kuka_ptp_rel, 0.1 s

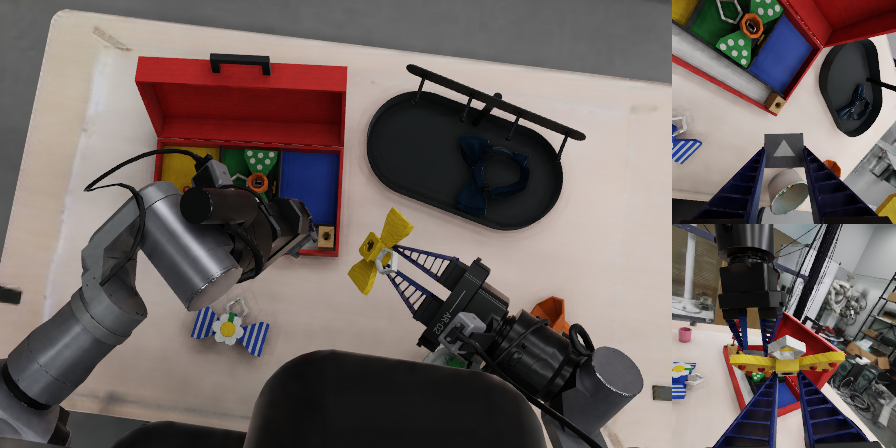R joints 5 -31 26 -87 -140 47 119, 291 -36 214, 45 89 1, 83 -42 37, 22. L joints -13 29 -26 -119 34 83 5, 308 84 161, 26 -32 -91, 64 -65 41, 40. Camera 137 10 1222, 18 2 -98, 14 -99 0

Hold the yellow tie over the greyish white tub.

R: PTP_REL {A1 -0.12, A2 0.20, A3 0.10, A4 0.20, A5 0.05, A6 0.00, A7 -0.07}
R: GRIP(0.0)
L: PTP_REL {A1 0.21, A2 0.54, A3 -1.87, A4 0.16, A5 -1.41, A6 -1.63, A7 2.26}
L: GRIP(0.0)
